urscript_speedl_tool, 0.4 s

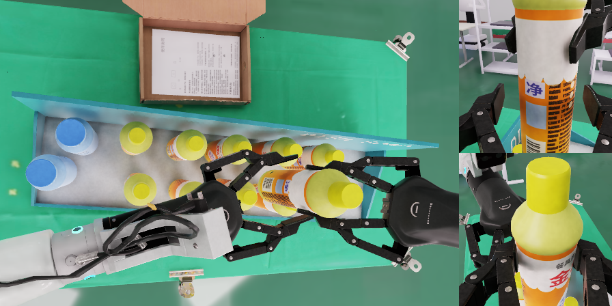R 216 426 -29, -92 34 20, 21 0 98, 47. L 226 476 -28, 97 0 25, 25 0 -97, 76. Camera 889, 26 96 3, 96 -26 0

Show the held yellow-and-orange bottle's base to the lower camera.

speedl(in_tool([-0.001, 0.001, 0.000, 0.00, 0.00, 0.00]), a=5) # right
rq_move(180) # right
speedl(in_tool([0.000, 0.001, 0.002, -0.02, 0.00, 0.00]), a=5) # left
rq_move(180) # left
